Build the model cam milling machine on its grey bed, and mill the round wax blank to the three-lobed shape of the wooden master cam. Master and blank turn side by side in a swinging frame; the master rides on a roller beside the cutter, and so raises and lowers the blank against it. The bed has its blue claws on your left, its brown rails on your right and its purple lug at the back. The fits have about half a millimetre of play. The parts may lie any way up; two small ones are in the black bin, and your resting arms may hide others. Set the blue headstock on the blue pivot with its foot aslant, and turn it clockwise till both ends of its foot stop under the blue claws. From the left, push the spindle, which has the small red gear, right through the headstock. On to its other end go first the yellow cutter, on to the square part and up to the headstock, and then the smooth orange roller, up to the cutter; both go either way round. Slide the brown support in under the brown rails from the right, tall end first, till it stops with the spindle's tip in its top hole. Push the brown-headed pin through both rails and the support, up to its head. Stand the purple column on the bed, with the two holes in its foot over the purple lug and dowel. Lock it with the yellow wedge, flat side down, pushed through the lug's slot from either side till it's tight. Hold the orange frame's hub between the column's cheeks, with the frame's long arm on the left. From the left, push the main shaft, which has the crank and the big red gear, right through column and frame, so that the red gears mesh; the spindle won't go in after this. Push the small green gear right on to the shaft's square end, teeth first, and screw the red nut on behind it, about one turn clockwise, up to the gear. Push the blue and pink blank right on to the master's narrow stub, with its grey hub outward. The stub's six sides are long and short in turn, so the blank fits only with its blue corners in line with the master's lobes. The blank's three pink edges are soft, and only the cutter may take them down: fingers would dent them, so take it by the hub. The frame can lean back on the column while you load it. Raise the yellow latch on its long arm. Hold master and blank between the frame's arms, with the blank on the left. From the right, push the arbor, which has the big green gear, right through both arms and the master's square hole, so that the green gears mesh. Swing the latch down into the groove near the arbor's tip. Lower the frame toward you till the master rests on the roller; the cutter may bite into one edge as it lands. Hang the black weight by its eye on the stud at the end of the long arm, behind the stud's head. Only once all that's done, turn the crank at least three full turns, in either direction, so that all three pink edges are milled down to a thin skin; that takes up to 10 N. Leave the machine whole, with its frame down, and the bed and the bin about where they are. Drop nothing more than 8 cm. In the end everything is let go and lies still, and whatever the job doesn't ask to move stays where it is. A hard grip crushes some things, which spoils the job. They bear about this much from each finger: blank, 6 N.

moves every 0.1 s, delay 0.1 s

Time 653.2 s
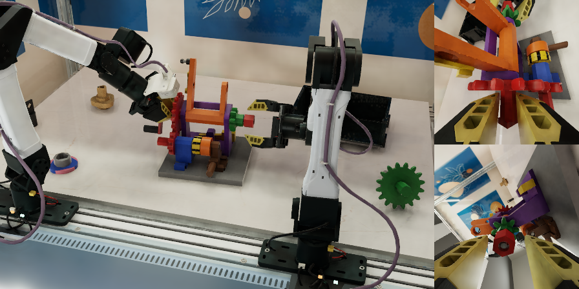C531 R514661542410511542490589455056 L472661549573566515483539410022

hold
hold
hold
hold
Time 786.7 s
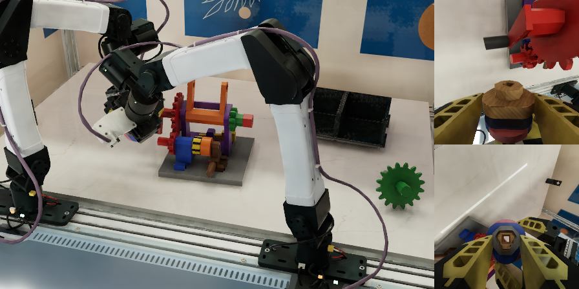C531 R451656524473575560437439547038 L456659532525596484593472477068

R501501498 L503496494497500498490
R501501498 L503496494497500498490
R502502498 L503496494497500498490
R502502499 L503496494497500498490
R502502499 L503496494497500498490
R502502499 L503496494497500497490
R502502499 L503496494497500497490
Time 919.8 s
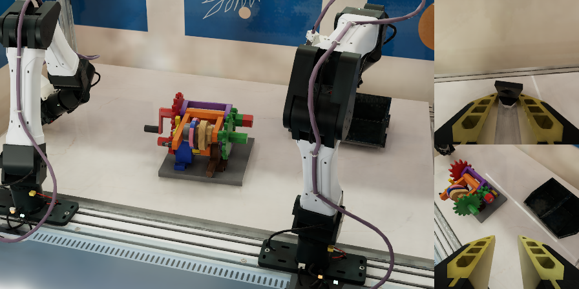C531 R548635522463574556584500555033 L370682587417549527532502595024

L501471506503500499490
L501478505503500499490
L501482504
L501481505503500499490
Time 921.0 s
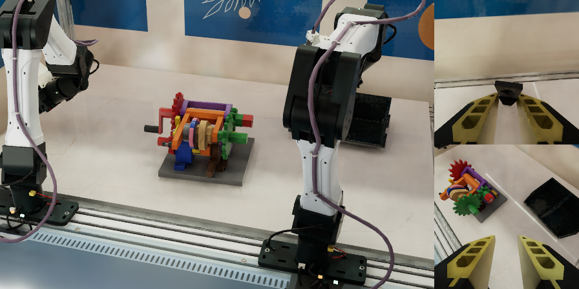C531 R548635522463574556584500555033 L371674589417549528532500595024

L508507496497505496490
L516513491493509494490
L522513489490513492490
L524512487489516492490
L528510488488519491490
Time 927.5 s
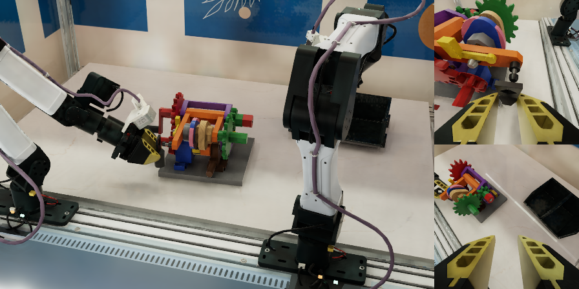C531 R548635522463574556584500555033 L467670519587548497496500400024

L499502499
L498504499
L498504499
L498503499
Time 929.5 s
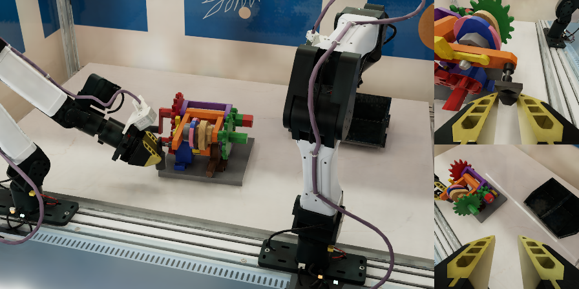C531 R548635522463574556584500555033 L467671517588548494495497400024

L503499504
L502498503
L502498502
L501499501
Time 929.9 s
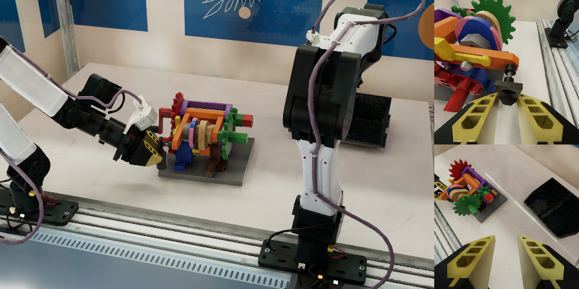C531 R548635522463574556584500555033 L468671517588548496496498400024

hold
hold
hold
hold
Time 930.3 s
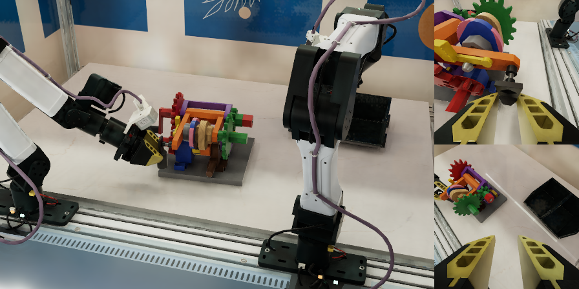C531 R548635522463574556584500555033 L468671517588548496496499400024

hold
L500499500
L501499500
hold
L502499500
L502499500
L502499500
L502499501
L502499501
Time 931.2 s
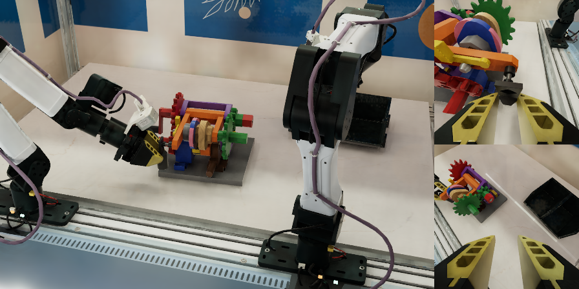C531 R548635522463574556584500555033 L468671517588548496496498400024

L503499501
L503499501
L503499501
L504499500
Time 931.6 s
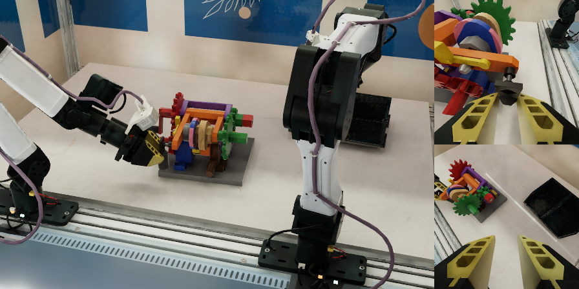C531 R548635522463574556584500555033 L469671517588548496496499400024

L506499500
L506499500
L506499499
L506498500
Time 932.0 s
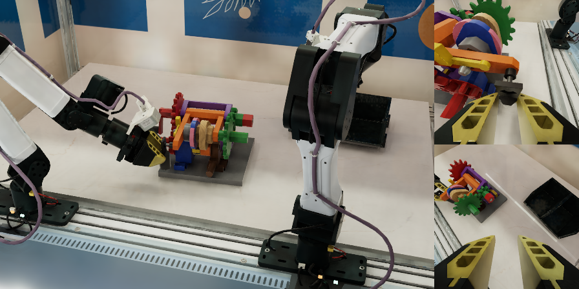C531 R548635522463574556584500555033 L470671517588547496496499400024

L507499500
L505499500
L504498500
L503498500
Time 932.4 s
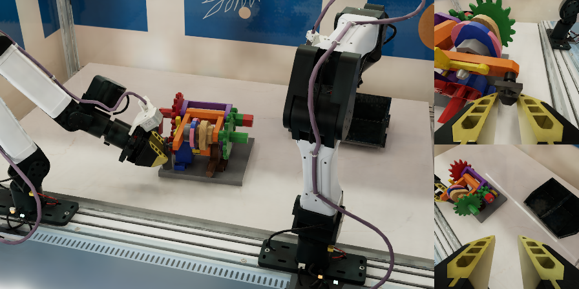C531 R548635522463574556584500555033 L471671517588547497497499400024

L503498500
L503498500
L502498500
L502499501
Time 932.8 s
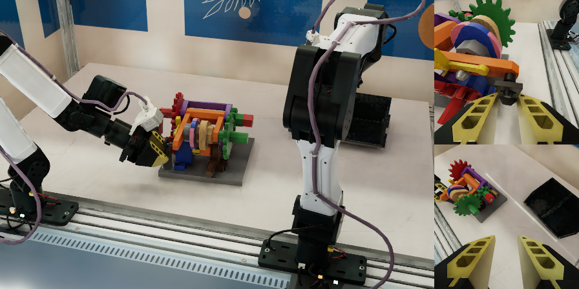C531 R548635522463574556584500555033 L471671517588547497497499400024

hold
hold
hold
hold
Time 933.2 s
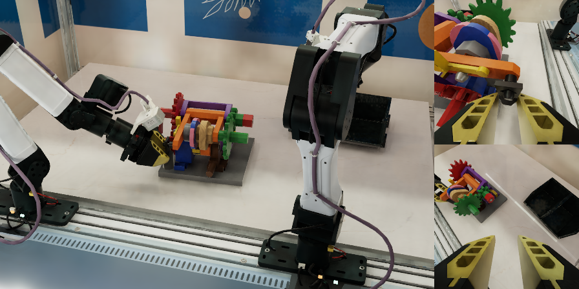C531 R548635522463574556584500555033 L472671517588548496497499400024

hold
L501499499
L502499499
L502499499
L502499499
hold
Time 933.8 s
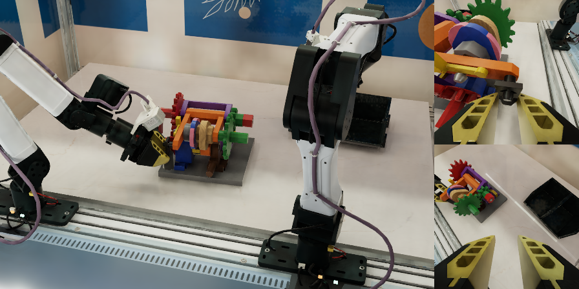C531 R548635522463574556584500555033 L472671516588548496496498400024

hold
hold
hold
L501499502
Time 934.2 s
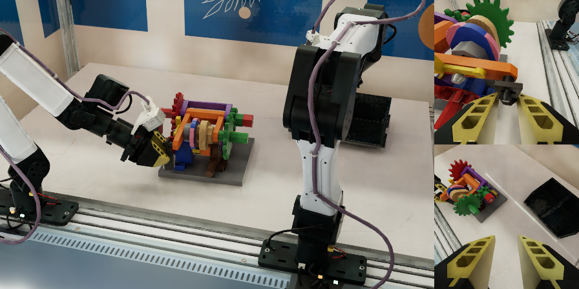C531 R548635522463574556584500555033 L472671516588548495496498400024

L501499502
L501498502
L500498501
L500498501
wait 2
L500501501
L500504501
L500504501
L500504500
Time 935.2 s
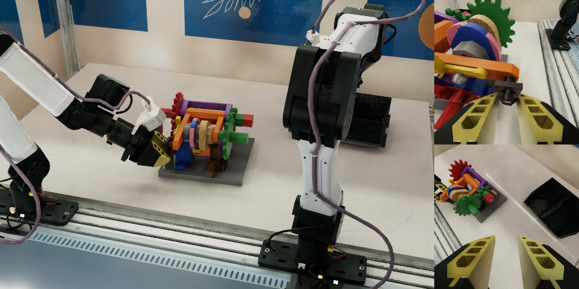C531 R548635522463574556584500555033 L472671517587548496496498400024

L499502500
L499502500
L499502500
L499502500
L499503500
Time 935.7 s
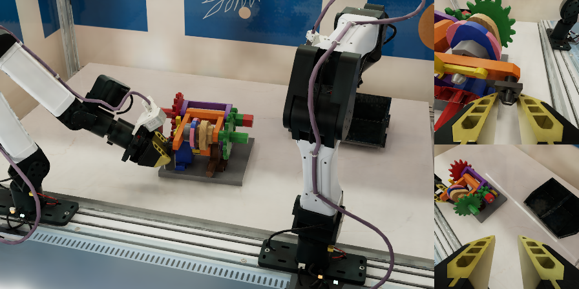C531 R548635522463574556584500555033 L473671517588548496496498400024

L498503499
L498503498
L498503498
L498503498
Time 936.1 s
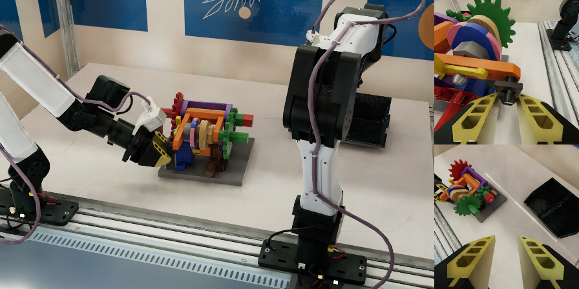C531 R548635522463574556584500555033 L473671517588547496496499400024

L498503498
L498503498
L498502499
L499501499
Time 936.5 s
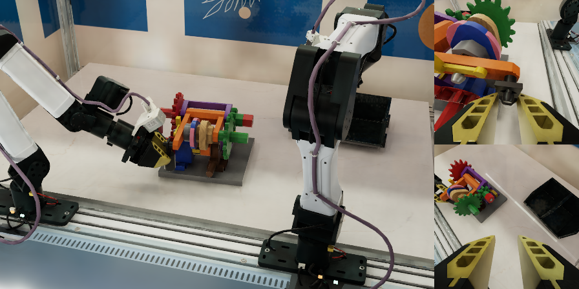C531 R548635522463574556584500555033 L472671517588547496496499400024

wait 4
L500500500500500500522
L500500500500500500522
L500500500500500500518
hold
hold
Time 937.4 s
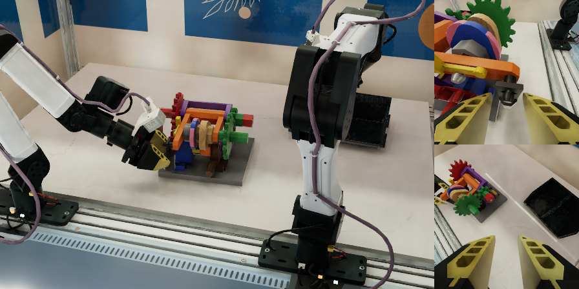C531 R548635522463574556584500555033 L472671517588547496496499400045

hold
R495500512504494501467 L491495500
R490500523508488502467 L482490499500502500500
R485507535509482504487 L477479504503503498500
R481512542509479506500 L476473508505505498500
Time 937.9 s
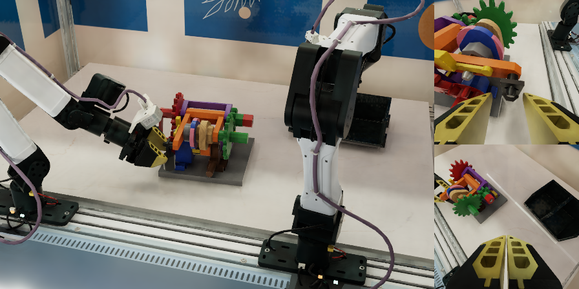C531 R547636524460573555581500558000 L470669518589546499498501400045

R485507533509483505500 L485482502503506500500
R484505533511483506500 L490486506505509501500
R482504535512482507500 L491491510506511502500
R482505532510484507500 L492492512506510501500
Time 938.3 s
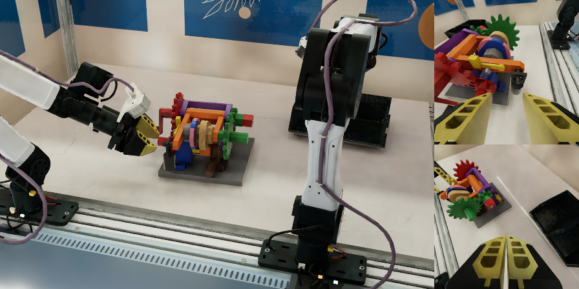C531 R542643534447569550570502572000 L464664523589546500496507400045

R480510532510483507500 L492489513508511499500
R478511532512482508500 L492486512509512498500
R480509529511484508500 L493485512508510497500
R479513528511484509500 L492487514509510496500
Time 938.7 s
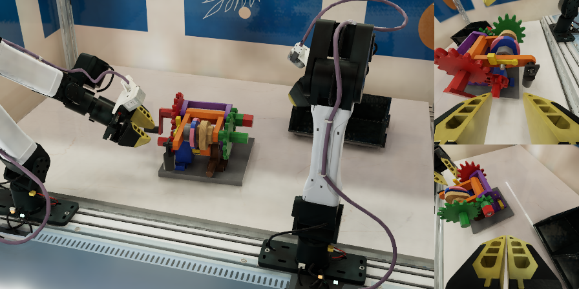C531 R537650542436563543559504581000 L461661530589546500491516402045

R477514528511483510500 L490490514510511495500
R477512526511484509500 L491491513508510495500
R475517524511484510500 L491494515510510494500
R474519522511484511500 L491497516512509493500
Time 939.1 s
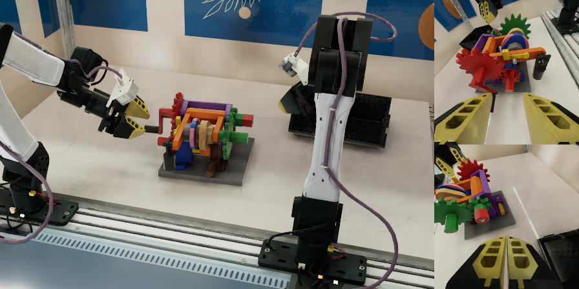C531 R533656547428558538549503587000 L457661536589545500488525404045

R476517520511485511500 L491499516510508493500
R474521518511485512500 L491498517512508492500
R473522516511485512500 L490496520514507490500
R473521515511486512500 L490495519514506490500
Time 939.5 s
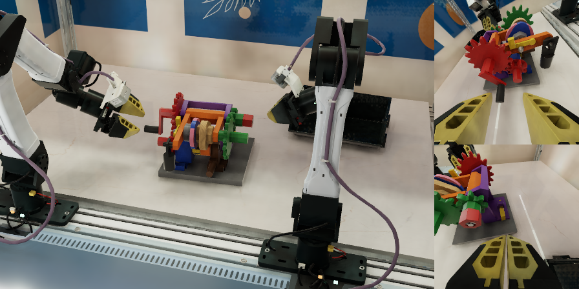C531 R525666552418548531535501594000 L452664543591541501485536408045

R476523511508488512500 L492496516512506491500
R480521507505490511500 L495495513511506492500
R483519506504492510500 L497495511510505492500
R485516504503493509500 L497495509508504493500
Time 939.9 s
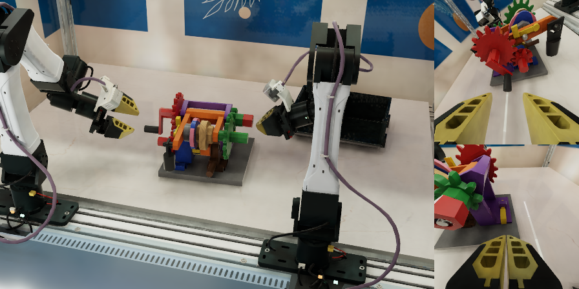C531 R520674554413542525528500596000 L449666547593538503485544411045

R487512503502495508500 L498494507506504494500
R486509503502495508500 L502497503503503495500
R486507503502496507500 L505497501501503496500
R486506502502496507500 L507498499500502496500
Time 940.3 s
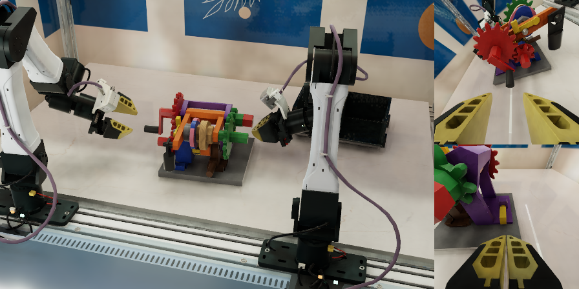C531 R518679555411539523524498597000 L448667549593535504485550415045

R486506501501496507500 L508501497498502497500
R486507500499497507500 L508504494495502497500
R486509499498497507500 L508507493494502498500
R487508498498497506500 L506507493493501498500
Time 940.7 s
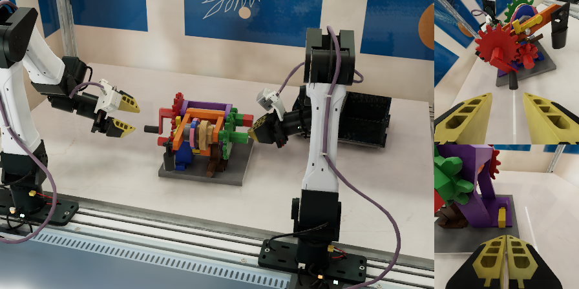C531 R515679557410537522522495597000 L450667550594534504485552416045

R490508496497498506500 L505506494494501499500
R492507495496498506500 L503504495495501499500
R493507494495498506500 L502504495495501499500
R493507493495498506500 L502504495495501499500
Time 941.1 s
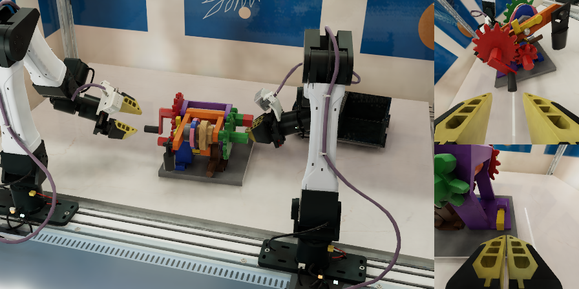C531 R514679557409536522521493597000 L451667549594534504485552416045

R494507493495498506500 L501504495494501499500
R494505494496499505500 L501503495495501499500
R496503496497499503500 L501501496496501499500
R498501497 L501500496
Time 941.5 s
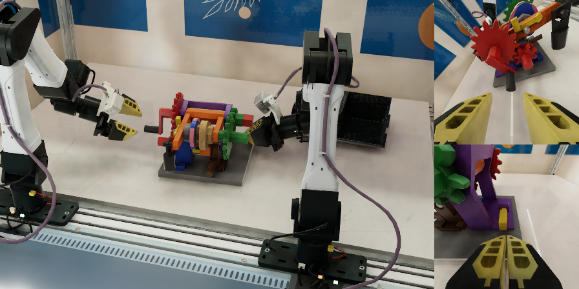C531 R513681556408533520520498598000 L451668549594534503485550415045

L501499496
L500499497
L500500497
hold
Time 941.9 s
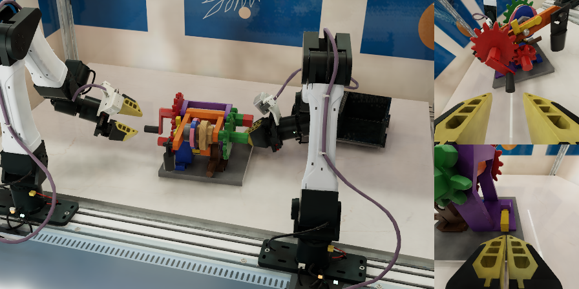C531 R512681556407532519520498598000 L451668549594533502485549414045

hold
hold
R498500501 L503502499
R495500501 L506503499
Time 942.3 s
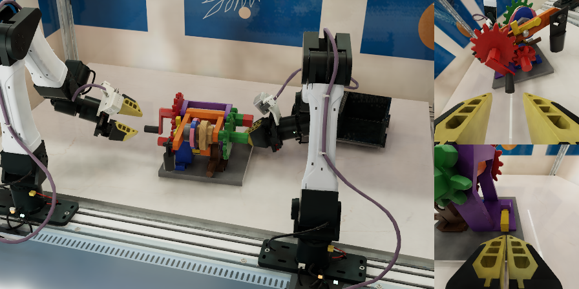C531 R512681556407532519520498598000 L451668548594533501485548414045

R493501501 L509504500
R491501500 L511504504
R491501500 L512504508504498501500
R492500501499500499500 L513504510505497501500
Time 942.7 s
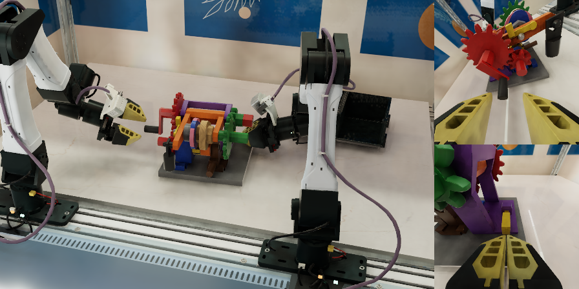C531 R510682555407532518519499598000 L454670545595533497483544412045

R493499503 L512504512506496501500
R494498504 L512504513506496502500
R491496503502500500500 L511503515507496502500
R488494502503498501500 L510502515507496501500
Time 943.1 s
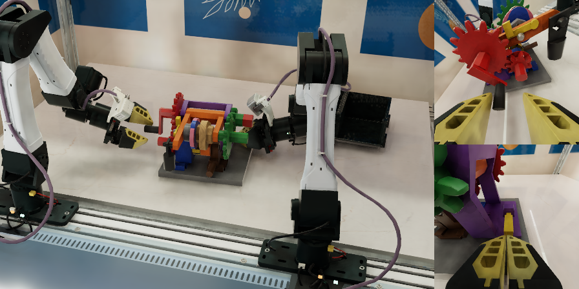C531 R508682555407531517519501598000 L458672544594533496482543411045

R484492499504496502500 L506501515507496501500
R479489497504494503500 L503500514507495501500
R475487496505493504500 L501499513507496501500
R471484495506491505500 L501499512507496501500
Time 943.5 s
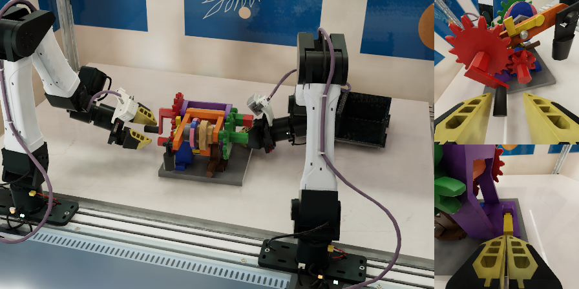C531 R508682555407531518519502598000 L460672545594533497482543412045

R467482493506490506500 L501499511507496501500
R463480491507488507500 L501499511506496501500
R463480491507488507500 L501499509505497501500
R463480492507488507500 L500499507504498501500
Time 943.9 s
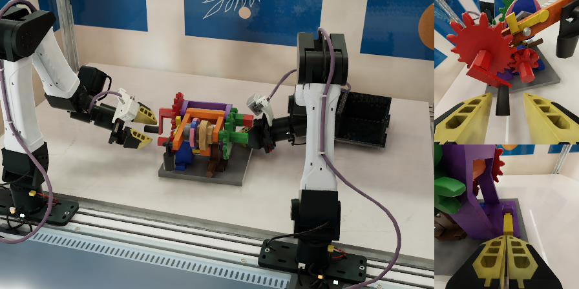C531 R508682555407531518519502598000 L460672546594533500484545412045

R464480492507489507500 L500499504
R464480492507489507500 L500499502
R469483493506490506500 L500498501
R473485495506492505500 L501498501
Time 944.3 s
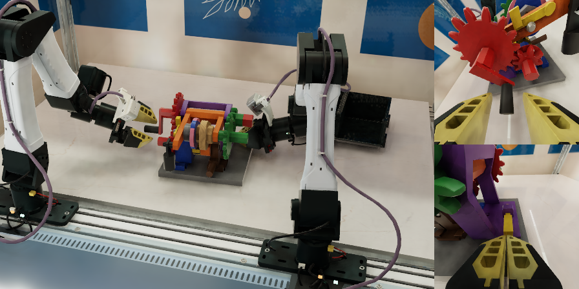C531 R508682555407531518519502598000 L460673548594534502485547413045

R476486496505493504500
R476486496505493504500
R478488497505494503500
R481489497505494503500
R483490498504495502500 L500498501
R486491499504496501500
R488493500504497501500
R488493500504497501500
R487493500504497501500
R487493500504497501500
R487493500504497501500
R487492500504497501500
R487493500504497501500
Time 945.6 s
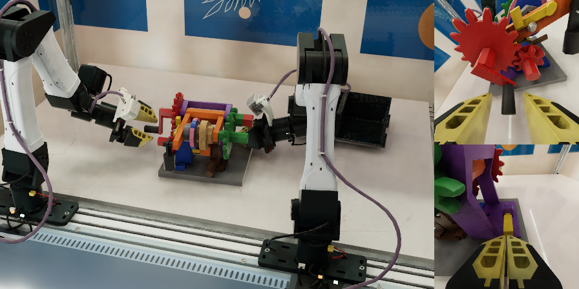C531 R508682555407531518519502598000 L460672548594534502484548414045

R487493499504496501500
R487493500504496500500
R487493500504496500500 L500500499500500500460
R487492500504497501500 L500499499500500500460
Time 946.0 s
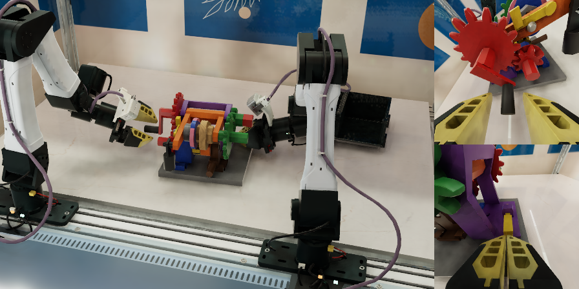C531 R508682555407531518520502598000 L460672548594534502484548413034

R487492500504497501500 L500499499500500500478
R487492500504496500500 L500499499500500500485
R487492500505496500500 L500500499500500500485
R487492500505496500500 L500500499500500500485
R487493500504496500500
R487492500504496500500
R487492499504496500500
R487492500505496500500
R487492500505496500500
R487492500505496500500
R487492500504496500500
R487492500504496500500
R487492500504496500500 L500499508502499500490
R487492500505496500500 L500498516504497500490
R488492500505496500500 L501495527508497500490
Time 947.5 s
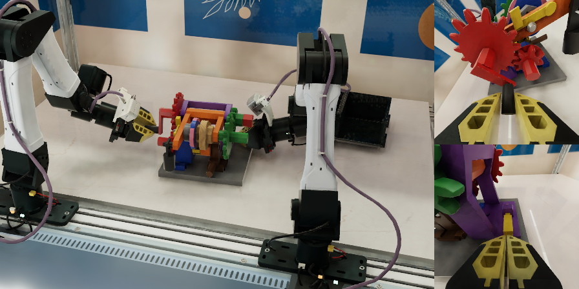C531 R508682555407531518520503598000 L460672548594534502484548414017

R487492500505496500500 L503491537511496499490
R487492500505496500500 L507480546513497497490
R488492500504496500500 L509469555518498495490
R487492500504496500500 L511459552518500493490
